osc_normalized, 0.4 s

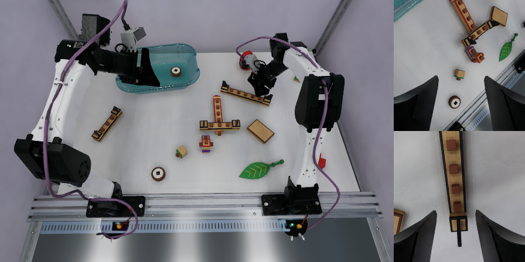R 459 -243 75, 18 40 -90, 91 -41 0, 51. L 324 162 297, 38 -66 -65, -51 -73 45, 63. Camera -165 17 872, 48 0 -88, -1 -100 -1

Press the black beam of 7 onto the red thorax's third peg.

[0.021, 0.001, -0.070, 0.014, -0.007, 0.029, -0.21, 0.000, 0.000, 0.000, 0.000, 0.000, 0.000, -0.46]
